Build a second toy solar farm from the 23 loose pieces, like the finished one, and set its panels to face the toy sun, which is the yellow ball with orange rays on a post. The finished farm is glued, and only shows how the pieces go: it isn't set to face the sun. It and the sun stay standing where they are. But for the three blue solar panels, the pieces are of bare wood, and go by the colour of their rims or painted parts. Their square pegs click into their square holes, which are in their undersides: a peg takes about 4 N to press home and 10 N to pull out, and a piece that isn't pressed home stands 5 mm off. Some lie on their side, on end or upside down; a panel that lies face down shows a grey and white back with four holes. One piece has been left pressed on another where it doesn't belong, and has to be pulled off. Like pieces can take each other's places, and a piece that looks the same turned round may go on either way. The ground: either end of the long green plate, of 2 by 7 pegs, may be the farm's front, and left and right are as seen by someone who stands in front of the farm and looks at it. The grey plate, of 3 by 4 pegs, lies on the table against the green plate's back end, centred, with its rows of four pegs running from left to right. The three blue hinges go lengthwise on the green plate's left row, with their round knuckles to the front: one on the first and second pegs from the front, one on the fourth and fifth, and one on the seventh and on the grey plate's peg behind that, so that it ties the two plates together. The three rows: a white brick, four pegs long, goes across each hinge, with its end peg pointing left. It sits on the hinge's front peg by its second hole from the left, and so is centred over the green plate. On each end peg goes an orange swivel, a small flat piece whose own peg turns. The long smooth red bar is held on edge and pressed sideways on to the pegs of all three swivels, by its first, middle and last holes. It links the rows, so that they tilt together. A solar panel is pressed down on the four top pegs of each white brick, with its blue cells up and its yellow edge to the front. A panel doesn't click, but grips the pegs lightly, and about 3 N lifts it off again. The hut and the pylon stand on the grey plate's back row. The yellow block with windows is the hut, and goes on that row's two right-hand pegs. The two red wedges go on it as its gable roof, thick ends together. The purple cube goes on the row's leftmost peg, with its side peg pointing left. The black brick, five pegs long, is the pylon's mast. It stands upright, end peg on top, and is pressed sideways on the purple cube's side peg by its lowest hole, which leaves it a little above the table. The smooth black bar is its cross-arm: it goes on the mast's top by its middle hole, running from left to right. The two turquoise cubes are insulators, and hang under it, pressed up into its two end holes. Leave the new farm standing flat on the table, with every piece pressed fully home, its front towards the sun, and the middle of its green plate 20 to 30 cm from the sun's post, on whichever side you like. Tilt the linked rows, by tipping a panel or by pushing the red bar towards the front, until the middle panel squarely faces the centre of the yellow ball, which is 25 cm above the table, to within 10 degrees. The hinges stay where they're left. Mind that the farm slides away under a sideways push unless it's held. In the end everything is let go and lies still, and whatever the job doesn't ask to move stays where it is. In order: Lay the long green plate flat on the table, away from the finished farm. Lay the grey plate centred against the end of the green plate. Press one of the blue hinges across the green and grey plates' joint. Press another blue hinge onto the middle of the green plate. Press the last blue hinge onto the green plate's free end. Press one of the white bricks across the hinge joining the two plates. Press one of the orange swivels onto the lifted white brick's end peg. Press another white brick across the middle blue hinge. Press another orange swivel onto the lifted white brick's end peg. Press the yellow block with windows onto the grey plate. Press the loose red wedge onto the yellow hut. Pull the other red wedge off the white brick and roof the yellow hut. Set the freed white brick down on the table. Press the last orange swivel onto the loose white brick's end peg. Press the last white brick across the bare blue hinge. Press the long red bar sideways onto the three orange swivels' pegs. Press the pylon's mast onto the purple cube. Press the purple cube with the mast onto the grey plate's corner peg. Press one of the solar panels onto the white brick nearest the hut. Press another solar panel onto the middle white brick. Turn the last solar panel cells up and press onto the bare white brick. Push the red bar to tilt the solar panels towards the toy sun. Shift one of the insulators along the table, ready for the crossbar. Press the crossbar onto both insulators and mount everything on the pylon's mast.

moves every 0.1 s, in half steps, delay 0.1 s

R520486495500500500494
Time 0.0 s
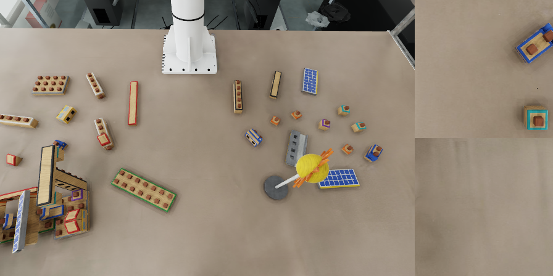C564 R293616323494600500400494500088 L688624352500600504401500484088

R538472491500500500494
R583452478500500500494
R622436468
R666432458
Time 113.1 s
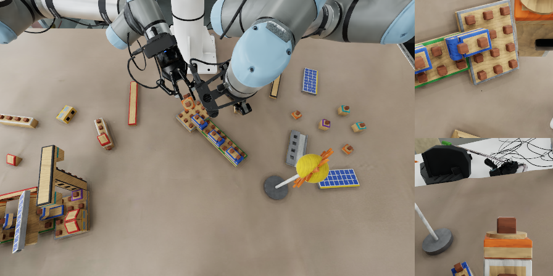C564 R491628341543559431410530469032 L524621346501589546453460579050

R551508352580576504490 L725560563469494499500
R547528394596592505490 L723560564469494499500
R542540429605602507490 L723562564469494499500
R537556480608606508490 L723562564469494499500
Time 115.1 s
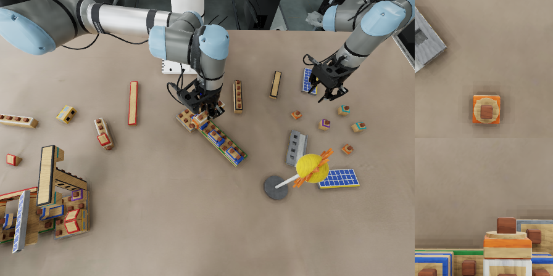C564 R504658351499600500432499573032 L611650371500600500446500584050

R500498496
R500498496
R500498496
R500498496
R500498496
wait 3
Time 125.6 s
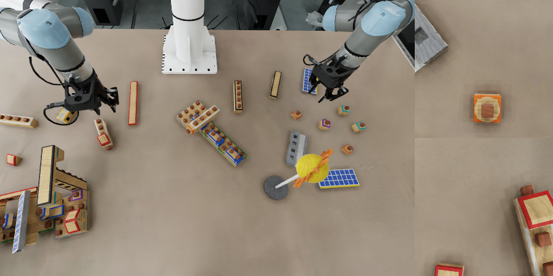C564 R412652348499600500404499472050 L611650371500600500446500584050

R259508502500426500500
R258508503500424500500
R258510503500424500500
R258512503500424500500
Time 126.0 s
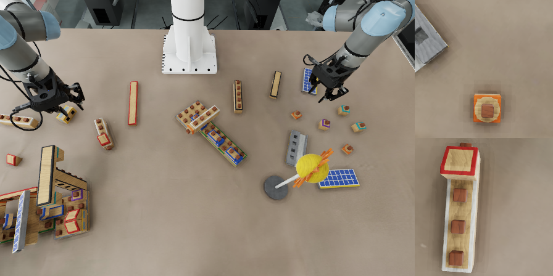C564 R383653348500600500417500444050 L611650371500600500446500584050

R258514503500422500500
R260516504500422500500
R263518504502420499500
R279520506502424499500
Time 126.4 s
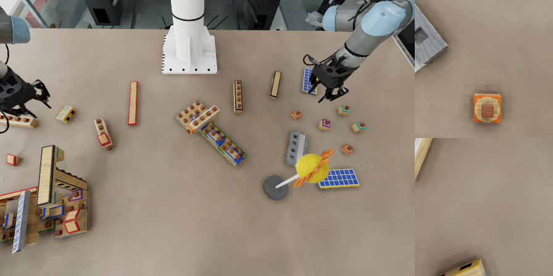C564 R355655347500600500439500420050 L611650371500600500446500584050

R294520505502426499500
R325522504500432500500
R349522503500438500500
R389520504500448500500
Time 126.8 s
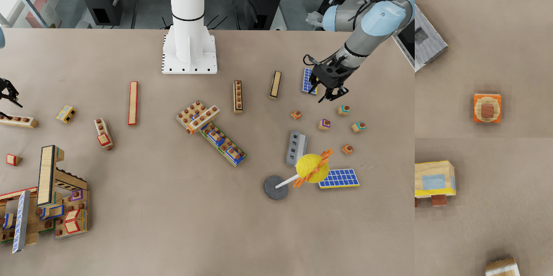C564 R330658348500600500467500406050 L611650371500600500446500584050

R421518502500456500500
R452514501500470500500
R471508500500482500500
R485504501500490500500
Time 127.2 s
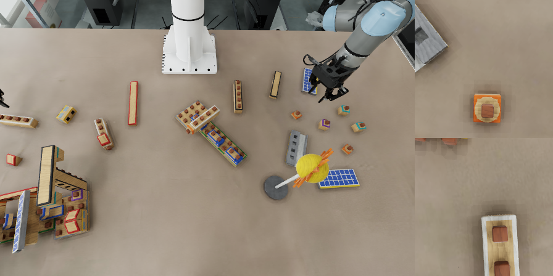C564 R319660348500600500485500401050 L611650371500600500446500584050

R492502502
R496500500
hold
hold
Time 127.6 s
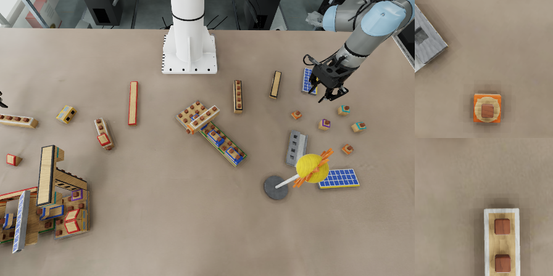C564 R318660348500600500488500401050 L611650371500600500446500584050

hold
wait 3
R503522501 L493518494
R503544501500498500500 L485536492500502500500
R504566500 L471568481500504500500
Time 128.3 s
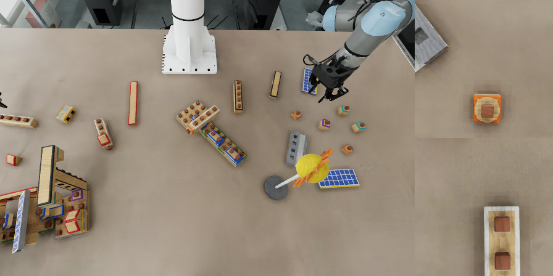C564 R317661348500600500488500401050 L611651371500600500446500584050

R504580500 L460596472
R504574500 L460610472500506500500
R504566500 L463616473
R504546498 L474608482
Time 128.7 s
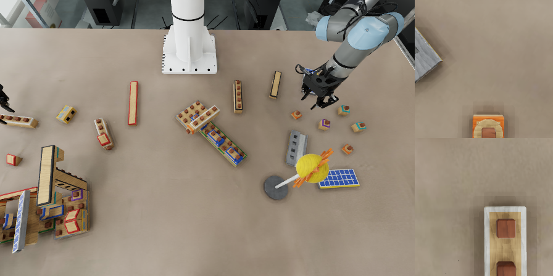C564 R317669348500600500489500401050 L607660368500600500447500585050

R502530499 L483598488
R502516499 L490580494
R502508499 L495564498
R504504498 L497544499
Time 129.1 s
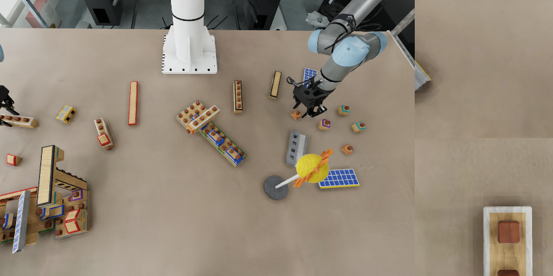C564 R317674348500600500489500401050 L604672366500600500448500586050

R504502498 L498528501
L500516500
L500508500
R502500499500498500460 L500504500
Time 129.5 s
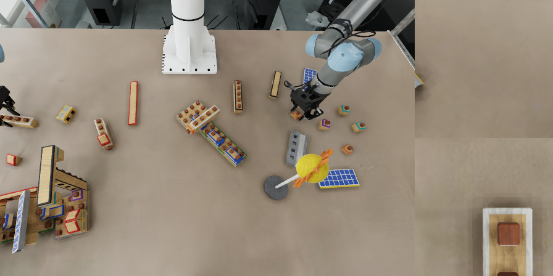C564 R318674348500600500489500401050 L604676366500600500448500586050

R500498500500500500460
R500498500500500500460
hold
R498498501500500500460 L500500500500502500460
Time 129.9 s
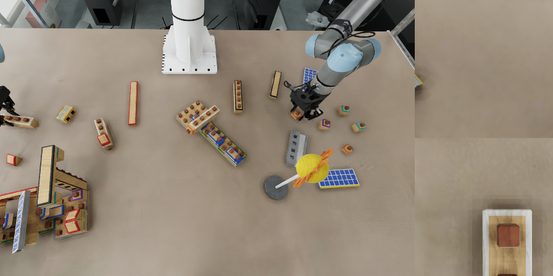C564 R318674348500600500489500401037 L604677366500600500448500586050

R500498500500500500468 L500500500500502500460
R500498500500500500468 L500498500500502500460
R498500501500500500468
L500498500500500500465
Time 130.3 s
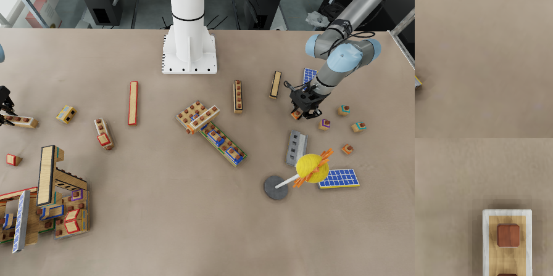C564 R318674348500600500490500401032 L604677366500600500449500586033

L500498500500500500469
L500498500500500500469
L500498500500500500469
hold
R500480500 L502478499
R500460500 L502458499
R506446499498494501490 L494442496503500501490
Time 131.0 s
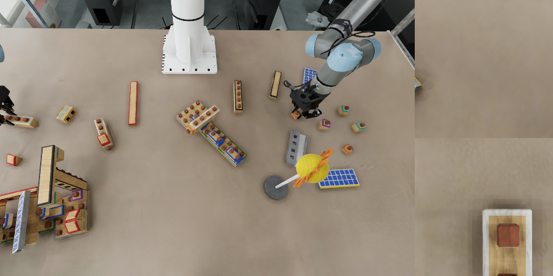C564 R318673348500600500490500401032 L604676366500600500449500586031

R513438498494488501490 L485430496507498501490
R549438501484470503490 L452420487516498501490
R585440502474452506490 L420412481522498500490
R635440504464436508490 L376400468529500501490
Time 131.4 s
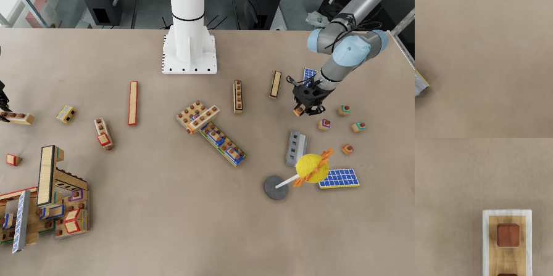C564 R319667348499600497495497400032 L602668366500600503449497586031

R678442506458426509490 L346390460534500502490
R707442507454422511490 L323384454538500502490
R723442509454420511490 L310380451538500502490
R733444511454422511490 L301380451538498502490
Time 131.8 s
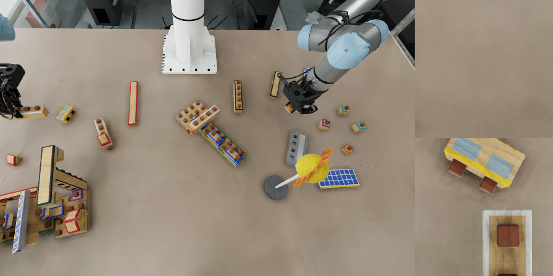C564 R338660349498598481524482404032 L585656361500599516449486585031

R738444511456422510490 L298380448538498502490
R740446512458424509490 L296382449538498502490
R741448513458426509490 L293382448538498502490
R743448513460428508490 L293384448538498502490
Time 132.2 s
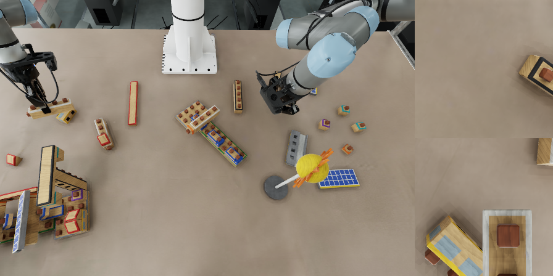C564 R365654350503593463554468422032 L562642355499595532449472581031

R743450513460430508490 L292384449538498502490
R744450514460430508490 L290386450538500502490
R742450515460432508490 L291386451540500501490
R742452515461432507490 L294390454538500502490
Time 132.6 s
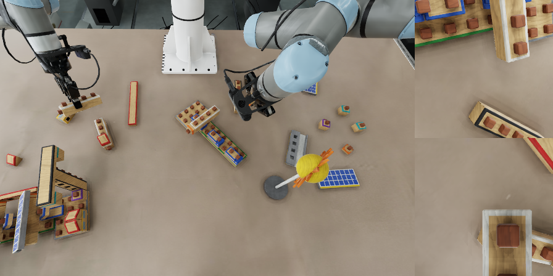C564 R394649351512586450575459448032 L537629349499588547448459575031

R742452515461434507490 L300394458538498500490
R742452515462436509490 L318406463536498501490
R742452515464438508490 L334418468534498502490
R740454516464438508490 L364436480531498501490
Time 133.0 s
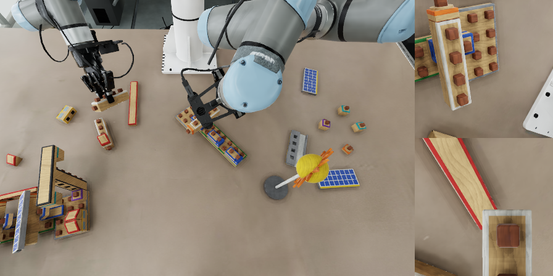C564 R423643352525578443587456477032 L513617344498580560448448568031

R740454516464440508490 L387454490529500501490
R738454515466442507490 L420478505522500500490
R736452516468444507490 L448498516515500499490
R720456515472450507490 L470504516509500500490
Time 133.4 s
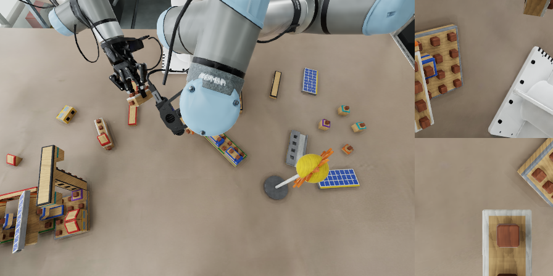C564 R451638354537570440590458506032 L500611342498572569448440561031

R704458514474456506490 L485508514
R674464512478464506490 L491506509
R649468511482470504490 L494504505
R614474508486478502490 L495502504
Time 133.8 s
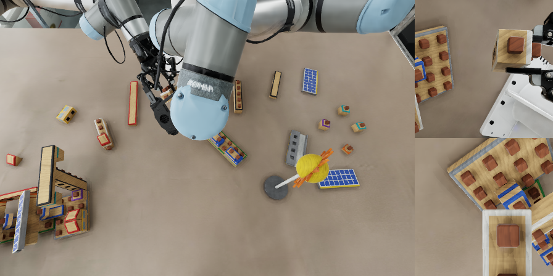C564 R475633355547565440588462528032 L497612343498570571448438559031

R588480507490484502490 L496502502
R558486506494490501490
R535492503496494502490
R521494503
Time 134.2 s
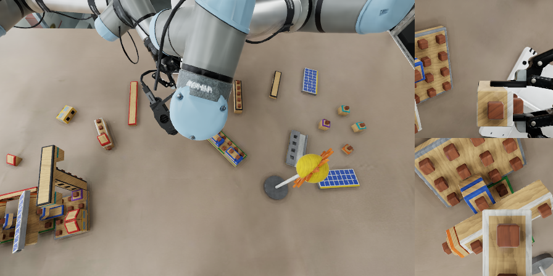C564 R487631356551563441586464536032 L497612344498570571448438559031

R512496503
R508498503
R505500502
hold
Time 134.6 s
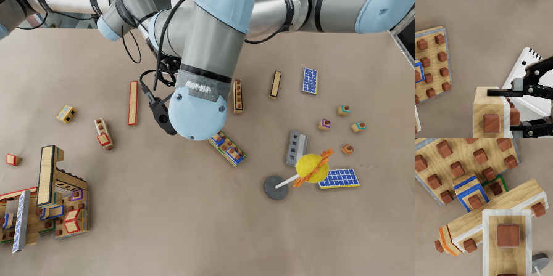C564 R489630356551563441586465537032 L497612344498570572448438559031

hold
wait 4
L485508496
L469516490
L455526490
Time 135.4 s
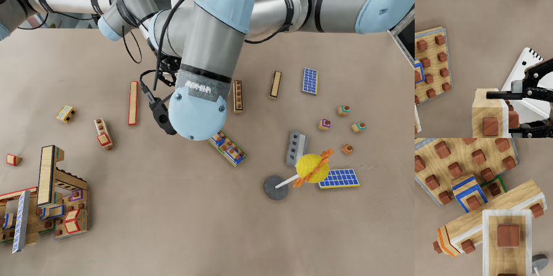C564 R489630356551563441586465537032 L496612343498570571448438559031

L448534494
L457534503
L469532510
L481524511
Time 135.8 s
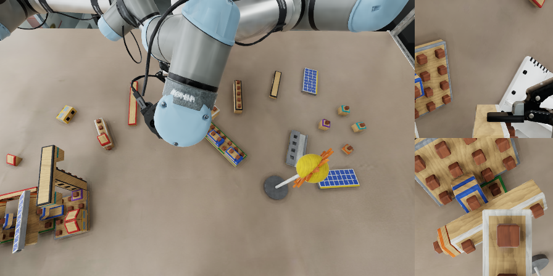C564 R489630356551563441586465537032 L491615343498570571448438559031

L489516510
L496510506
L500508504
L502506504
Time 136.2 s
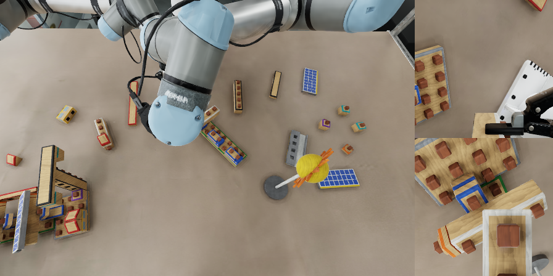C564 R489630356551563441586465537032 L489617344498570571449438559031

L502504504
hold
hold
hold
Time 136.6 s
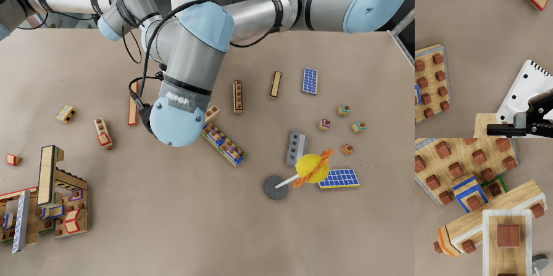C564 R489630356551563441586465537032 L489618344498570572448438559031

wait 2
L499500498
L497502499
L498502501
L499504503
L497504504
L498506505
L498506505
L498506505
L500506504
L500506504
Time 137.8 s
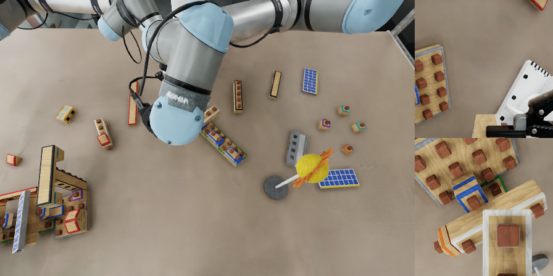C564 R489630356551563441586465537032 L489619345498570572448438559031

L500506504
L500506504
L499504503
hold
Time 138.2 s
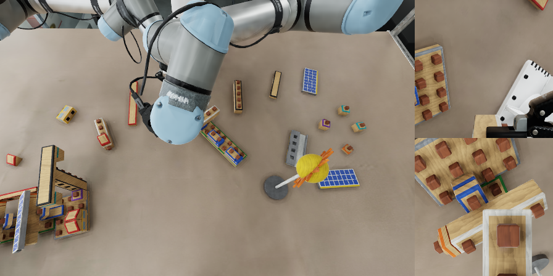C564 R489630356551563441586465537032 L489619345498570572448438559031

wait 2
L499504503
L501506506
L500508509
L500508509
L500508509
L501508506
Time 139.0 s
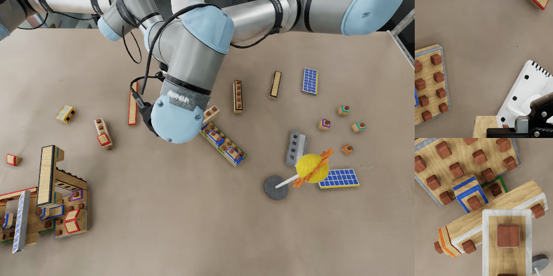C564 R489631356551563441586465537032 L489620346498570571448438559031

L501508506
L501506506
L501508506
L501508506
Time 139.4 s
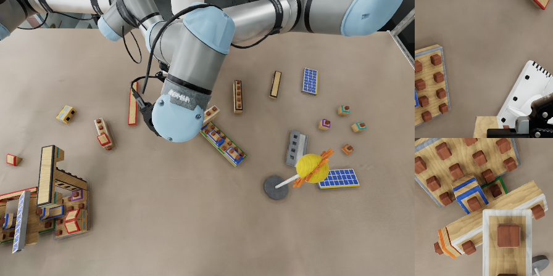C564 R489631356551563441586465537032 L489621347498570571448438559031

L501506506
R499496498 L501506506
R499496498 L501502502
R499496498 L499496498
R498496496 L499494494
R498496496 L500490491
R498496496 L500490491
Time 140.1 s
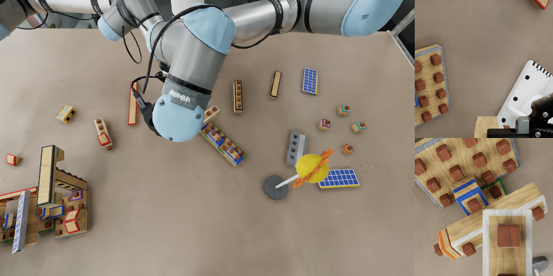C564 R489631357551563442586465538032 L489621347498570571448438559031

R499496498 L501492493
L501494493
L500494496
L500496496
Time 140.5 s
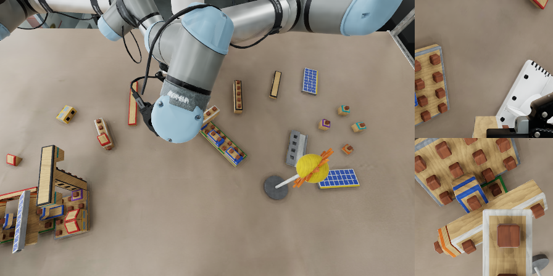C564 R489630356551563441586465537032 L489620346498570572448438559031

L502496495
L502496495
L502496495
L502496495
L501494493
L501494493
L502492490
L503492492
L503492492
L503494492
L501494493
L500500500
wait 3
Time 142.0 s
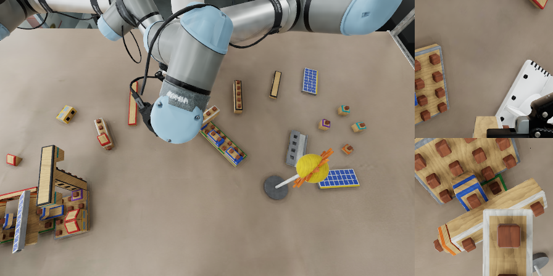C564 R489630356551562441586465537032 L489620346498570572448438559031

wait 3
L501504502
L502508504
L502508504
L502506504
L502506504500500500514
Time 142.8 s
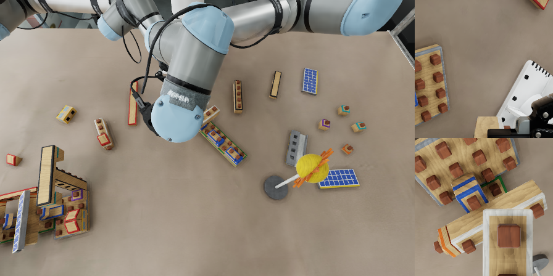C564 R489630356551563441586465537032 L489621347498570571448438559031

L501504502500500500512
L501504502502500499512
L501502502502500499512
L502486486502500499508
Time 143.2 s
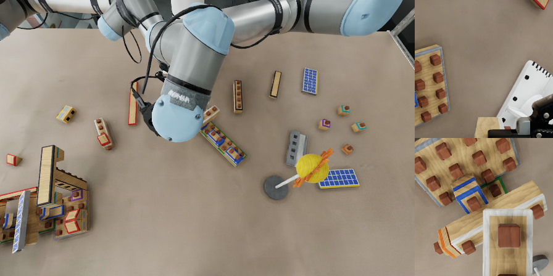C564 R489630356551563441586465537032 L489621347498570571448438559039

L502470468
L501450451
L502436435
L517436443495496503500
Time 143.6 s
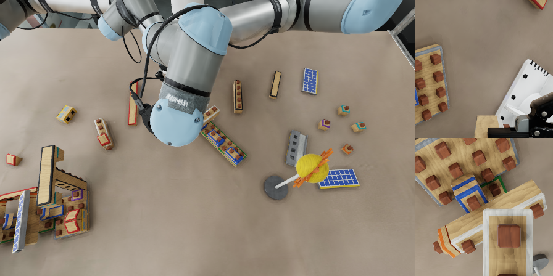C564 R489630356551563441586465537032 L489619344498569572448438559043

L532438456492492506500
L575442475487484510500
L614446492481478516500
L661460503475474517500
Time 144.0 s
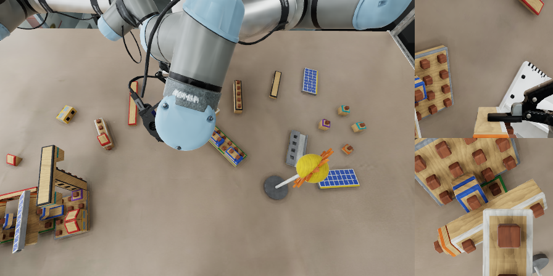C564 R489630356551563441586465537032 L493612339494571570448438559043

L693470510470474516500
R512500479507502501490 L714484513462474514500
R526500457514506502490 L726494514456476510500
R553506417537520507490 L732504513452478505500
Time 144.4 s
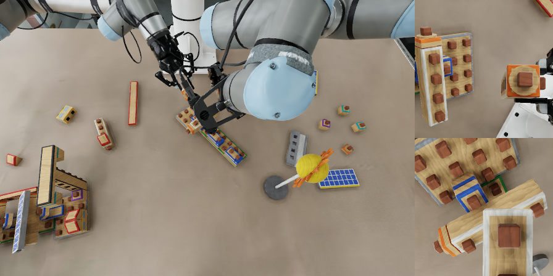C564 R489630356551563441586465537032 L514609339483578560446442560043

R576512384556534511490 L734510512448480503500
R597528365581558517490 L737516509446482499500
R611540356597580522490 L735522505445482497500
R611554374603600526490 L735528501445484495500
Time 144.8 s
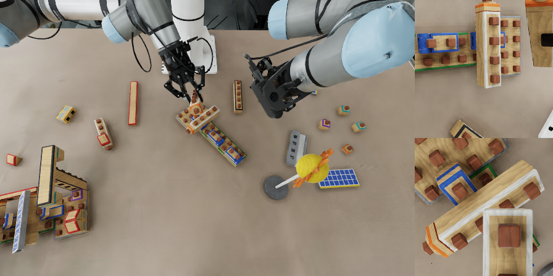C564 R498633344541576450591463519032 L542611341477588541441454566043

R606564392604614528490 L734532499446486493500
R591574426593618529490 L732536494447490490500
R578584454584616528490 L733540491447492487500
R557590484567600524490 L730546486451494486500
